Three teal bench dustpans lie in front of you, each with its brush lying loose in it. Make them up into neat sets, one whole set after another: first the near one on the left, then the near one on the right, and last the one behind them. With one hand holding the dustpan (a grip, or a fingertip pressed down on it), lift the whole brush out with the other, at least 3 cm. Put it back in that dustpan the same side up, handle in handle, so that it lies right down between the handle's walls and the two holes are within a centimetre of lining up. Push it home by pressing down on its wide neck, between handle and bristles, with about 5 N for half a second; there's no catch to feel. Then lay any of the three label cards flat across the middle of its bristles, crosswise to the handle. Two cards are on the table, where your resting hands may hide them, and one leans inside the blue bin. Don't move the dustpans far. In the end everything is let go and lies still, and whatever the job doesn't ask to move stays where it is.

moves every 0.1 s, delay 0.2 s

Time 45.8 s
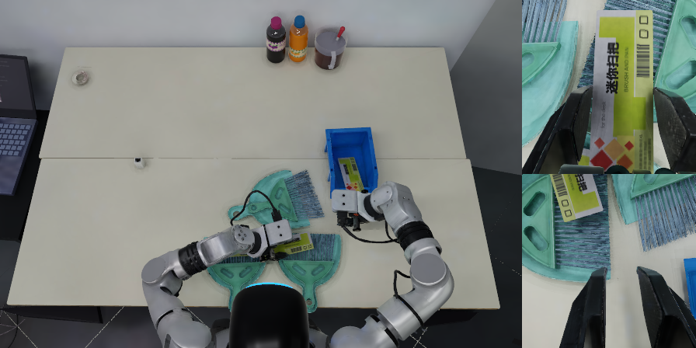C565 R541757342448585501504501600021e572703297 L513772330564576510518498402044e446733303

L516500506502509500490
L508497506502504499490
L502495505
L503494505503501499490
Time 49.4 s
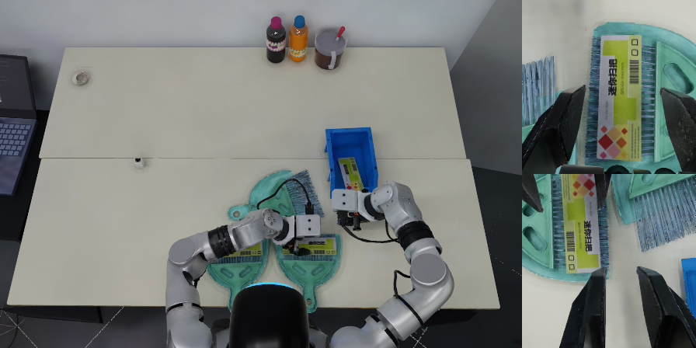C565 R541757342447585502504501600021e572703297 L526767331563578499498500400055e459726311

L500497501
L500498501
hold
hold
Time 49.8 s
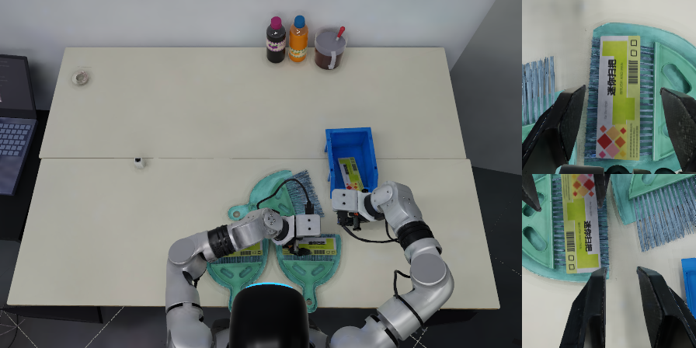C565 R541757342447585502504501600021e572703297 L526767331563578499499500400055e459726311

hold
L486501506500497502500
L473502512500494504500
R490504502499504500500 L452504521499491508500
R480507506499509501500 L441507524497489510500
R463514510497517501500 L431509529497488512500
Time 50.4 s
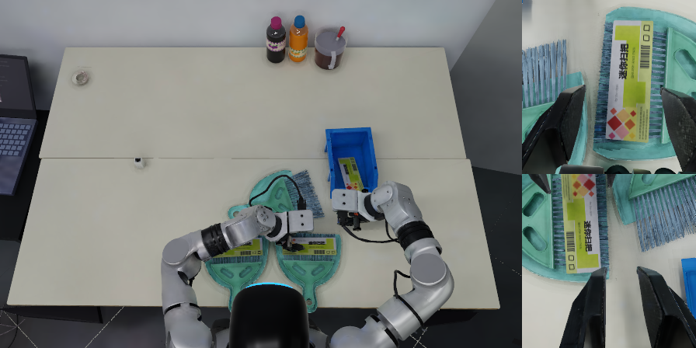C565 R541757343447585502505500600021e571703298 L519766335561579502504500400055e455725310

R451519512497522502500 L430509530498487512500
R445522513496526502500 L433508530499488512500
R445523514496528502500 L437508527499489511500
R451521513495526502500 L450507522499491509500
